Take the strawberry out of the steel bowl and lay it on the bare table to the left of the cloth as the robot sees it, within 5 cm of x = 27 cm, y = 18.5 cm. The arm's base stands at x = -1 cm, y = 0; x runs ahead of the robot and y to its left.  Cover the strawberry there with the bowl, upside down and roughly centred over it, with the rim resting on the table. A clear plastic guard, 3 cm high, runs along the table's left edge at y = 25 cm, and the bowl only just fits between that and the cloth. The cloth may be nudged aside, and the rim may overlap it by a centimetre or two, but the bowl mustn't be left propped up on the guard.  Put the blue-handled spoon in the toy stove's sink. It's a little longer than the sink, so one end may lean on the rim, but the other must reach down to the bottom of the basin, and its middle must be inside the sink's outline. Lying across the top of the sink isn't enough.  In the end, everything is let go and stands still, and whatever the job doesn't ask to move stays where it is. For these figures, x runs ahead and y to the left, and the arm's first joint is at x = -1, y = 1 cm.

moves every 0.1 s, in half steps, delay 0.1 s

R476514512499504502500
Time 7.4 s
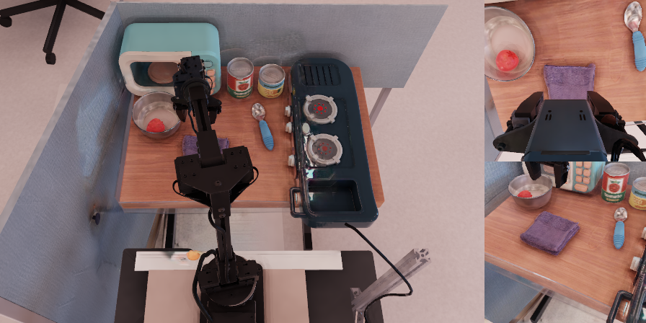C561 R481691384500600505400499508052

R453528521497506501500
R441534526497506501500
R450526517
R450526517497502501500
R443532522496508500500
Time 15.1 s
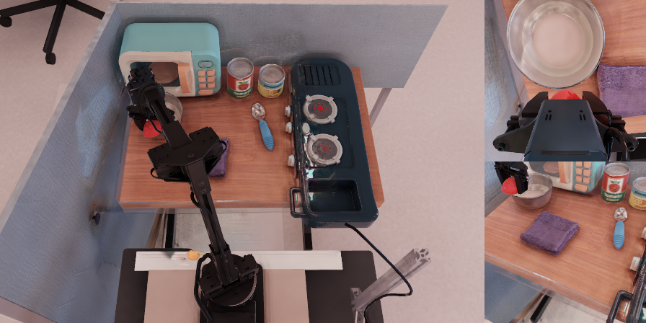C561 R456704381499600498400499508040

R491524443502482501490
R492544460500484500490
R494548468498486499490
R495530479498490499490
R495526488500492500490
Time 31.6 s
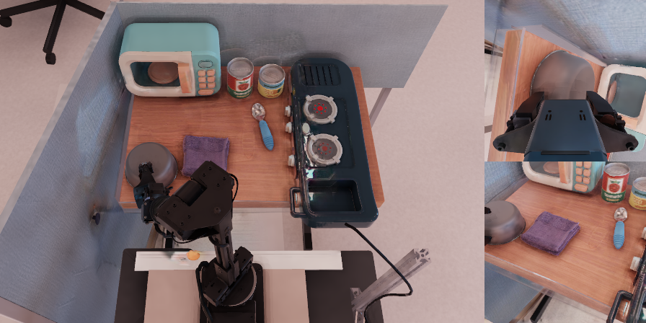C561 R454710359473559576520581445050

R502504510
R501504512
R502504513
R503502508
hold
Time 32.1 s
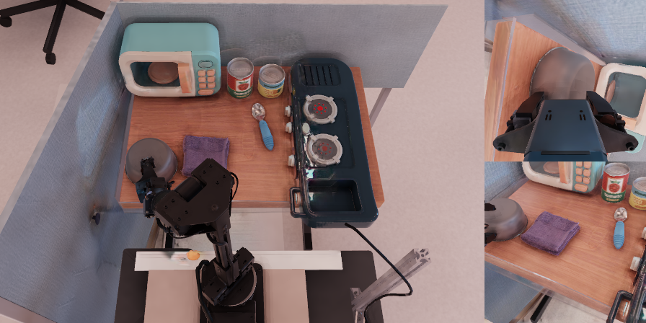C561 R455710363473559576522581445050

R498504499
R497504496
R497504496
hold
hold
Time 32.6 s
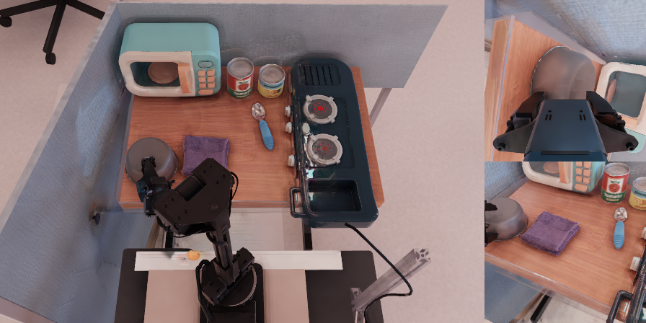C561 R455710363473559576521581445050

R509484491493506514500
R520468483483510527500
R533460493485518528490
R545464501486524527490
R550470508484528526495
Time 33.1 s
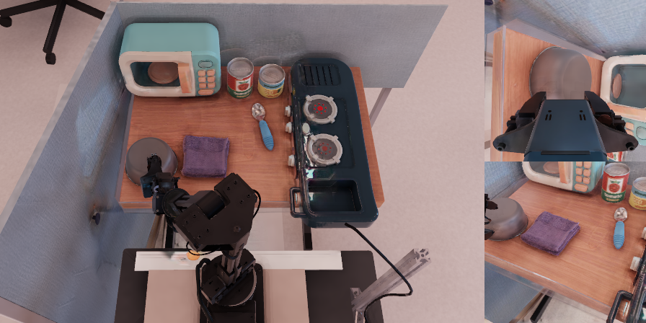C561 R459705361468563570500574433040

R552474516487530520500
R557478521486532518500
R558484524484534517500
R558486528485534515500
R558488531486536513500
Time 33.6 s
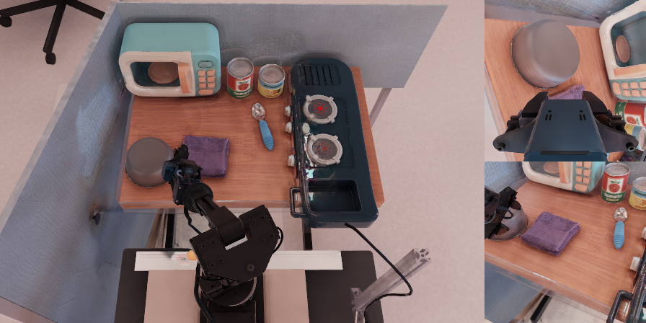C561 R472702365475570566473561425040

R560492532485536512500
R561498530481536510500
R562500533482536509500
R561502534479534509500
R561506534479534509500
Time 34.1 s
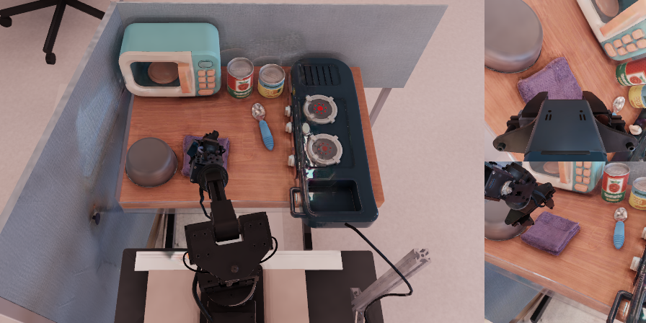C561 R486701372485579560444543429040

R563506535479534509500
R564510533477532509500
R565510536477532509500
R562514537477530509500
R562516537476530508500
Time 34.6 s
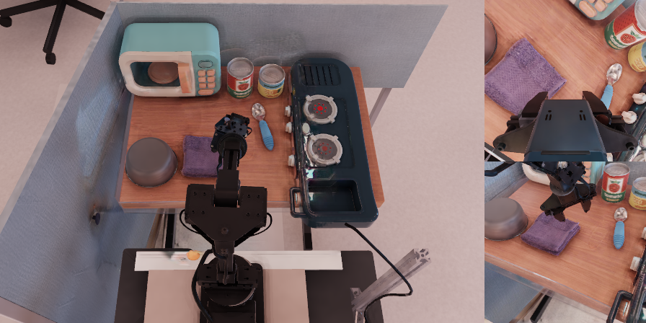C561 R500702382493589546423524441040

R561518534476530508500
R558520532476528508500
R537514520485518503500
R531514519486516502500
R531514519480518503500
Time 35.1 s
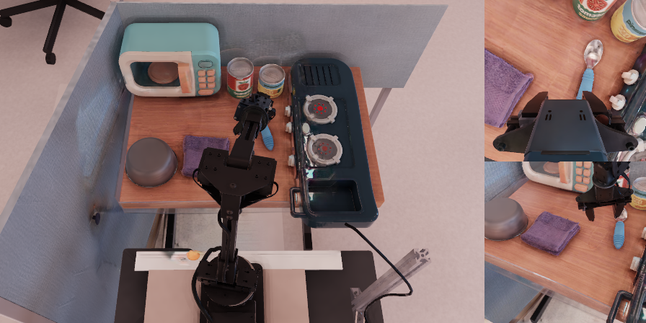C561 R511706388496595530411510455040

R530514520483516502500
R526516516484514501500
R520516513484512501500
R515514510487512500500
R514510507489510499500
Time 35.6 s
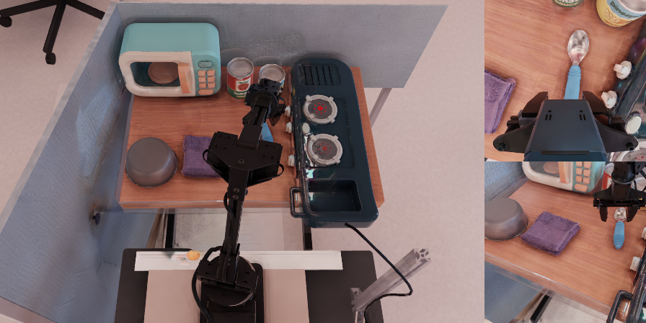C561 R517709392497599516406503466040

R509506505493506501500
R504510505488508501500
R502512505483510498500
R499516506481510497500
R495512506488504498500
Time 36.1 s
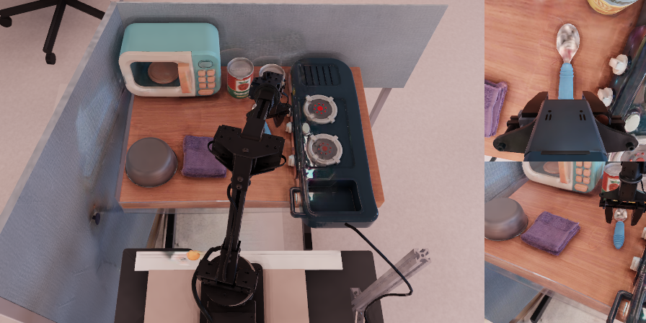C561 R519711393499600503403500475040

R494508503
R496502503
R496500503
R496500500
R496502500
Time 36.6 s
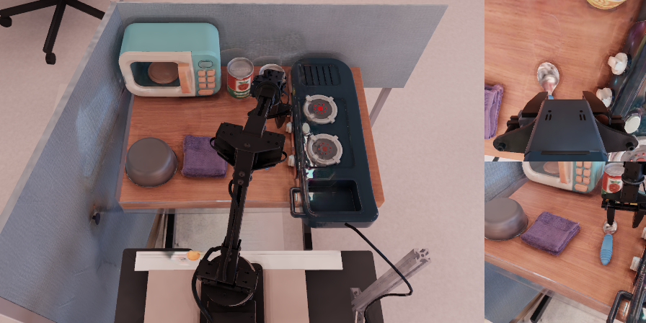C561 R520712393499600501403500475040

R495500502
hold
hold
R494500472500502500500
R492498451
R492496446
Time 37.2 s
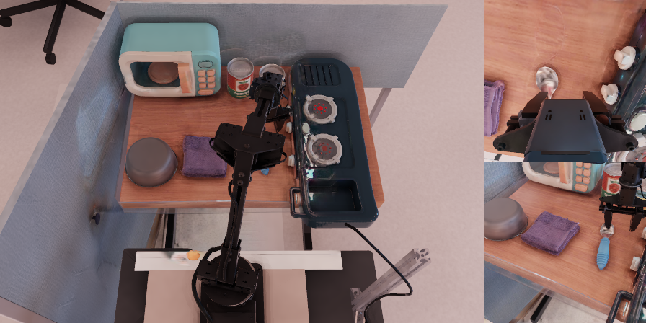C561 R518714387498600497403497476040

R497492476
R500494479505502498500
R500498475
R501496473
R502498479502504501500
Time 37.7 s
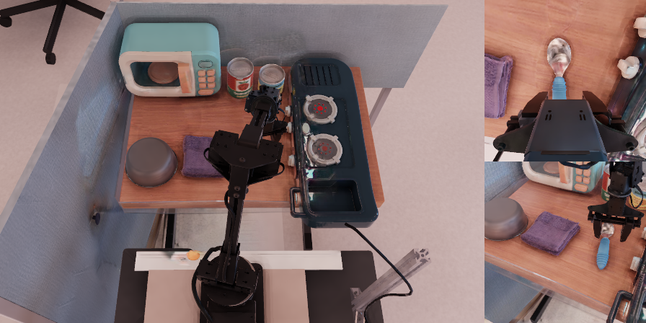C561 R517713381499600498403498476040

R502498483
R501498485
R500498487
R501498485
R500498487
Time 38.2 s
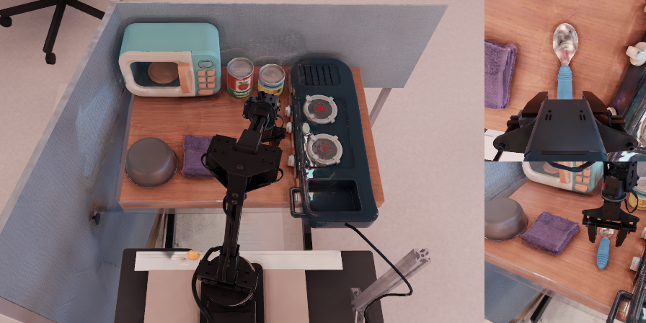C561 R516713377498600498403498476040

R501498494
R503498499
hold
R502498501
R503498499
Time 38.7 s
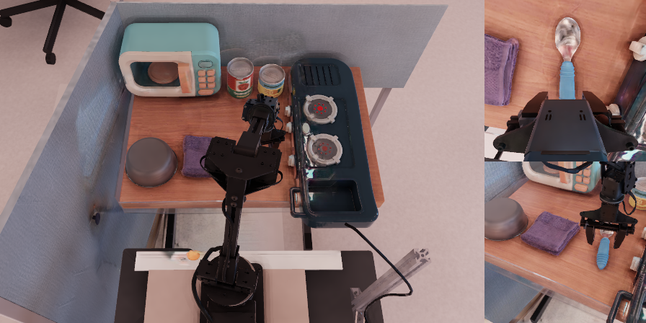C561 R516713376499600498403498476040

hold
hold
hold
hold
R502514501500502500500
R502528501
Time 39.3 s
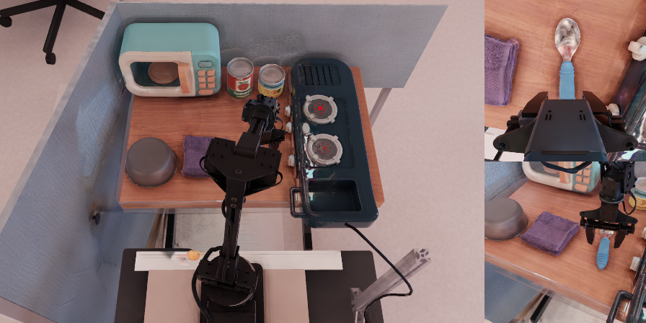C561 R516713377499600500403499476040

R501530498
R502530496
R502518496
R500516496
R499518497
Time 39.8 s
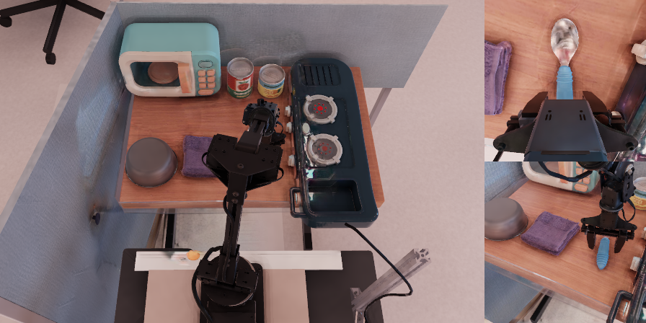C561 R516717377500600501403500477040

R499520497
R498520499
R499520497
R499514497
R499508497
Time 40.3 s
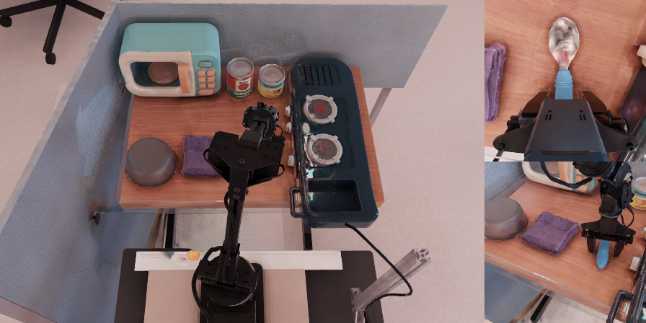C561 R516720377500600500403500477040

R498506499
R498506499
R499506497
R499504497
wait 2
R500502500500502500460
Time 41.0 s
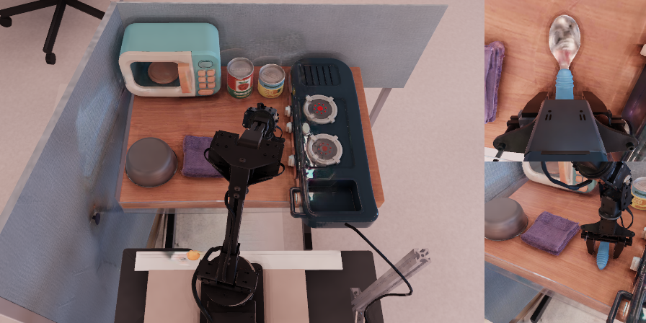C561 R516721377499600500403499477040

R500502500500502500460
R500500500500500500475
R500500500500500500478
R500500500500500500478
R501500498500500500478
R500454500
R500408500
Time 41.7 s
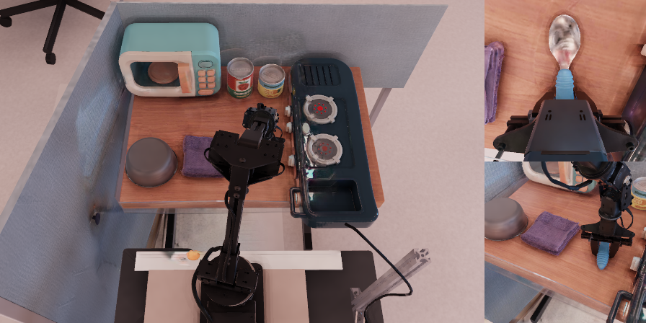C561 R516720376499600499403499477023

R502426505
R504464514510502498490
R502488505
R501494503
R501494503
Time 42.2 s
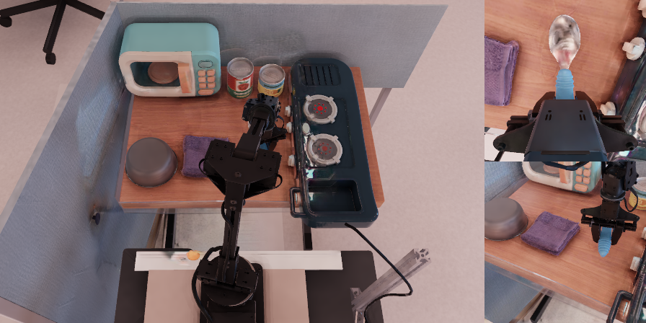C561 R516711377499600501403500477023

R501494503
R501496503
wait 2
R506490497505514496490
R514484494507528490490
R521478491510530489490
R524482481509532491490
R528484476508534493490
R533484476508534493490
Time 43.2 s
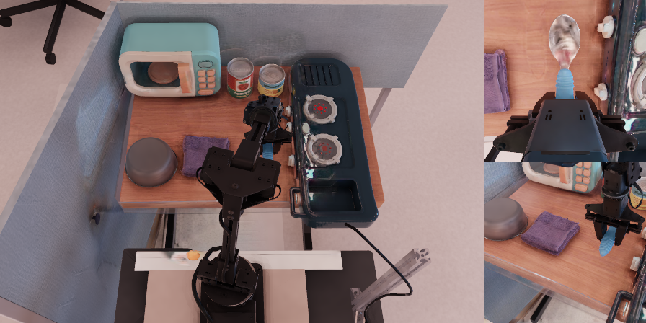C561 R520706373506600505400505508023

R535486476508534493490
R536488474508534493490
R537488472508534493490
R540490471508536493490
R541490469508536493490
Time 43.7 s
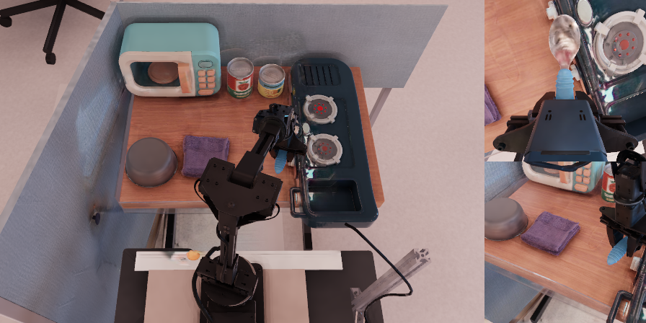C561 R529703368513599508409508540023

R540492471507534495490
R540494471507534495490
R541494469507536495490
R539496469507536495490
R539496469507536495490
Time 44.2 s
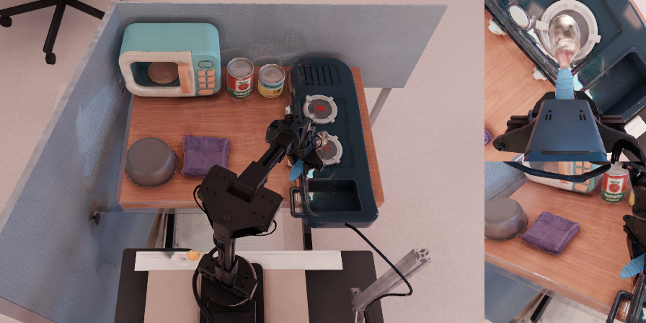C561 R539701361519598509428508569023

R539496469507536495490
R541496469508536493490
R538500470507534495490
R535502471506534497490
R535506471505536496490
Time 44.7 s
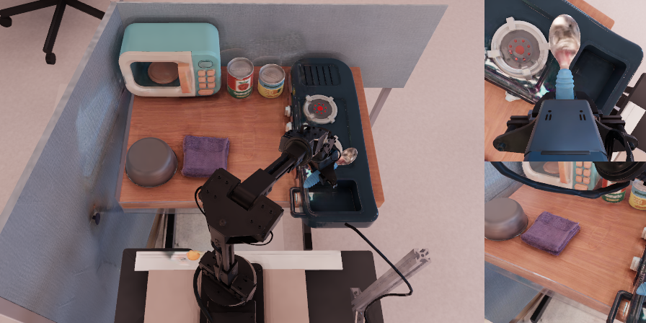C561 R548701354525597507455505589023

R534510470505536496490
R529512475505534496490
R526514475504534497490
R519520481504534497490
R515524485505534498490
